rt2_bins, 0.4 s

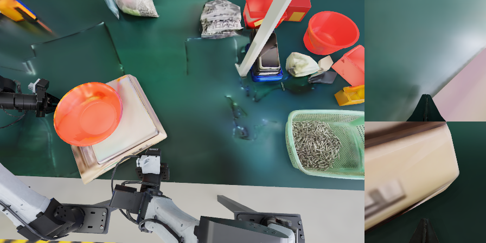R 220 64 27, 89 0 -46, 1 -100 1, 0. L 397 447 23, 24 -70 -67, 33 -59 74, 0. Camera 141 -40 617, 32 3 -95, 4 -100 -2

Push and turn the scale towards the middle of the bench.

0 138 132 128 128 128 129 255 119 124 128 129 130 130 255
